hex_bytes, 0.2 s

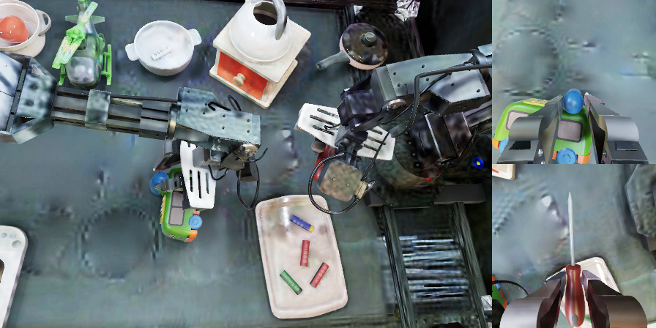R 237 572 245, -1 100 0, 95 1 -31, 16. L -40 633 203, -53 85 -4, -12 -2 99, 22. Camera 713, 16 92 35, 99 -17 0

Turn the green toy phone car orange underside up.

800800800800800800FFF8157FB7DF8048077FDFFF
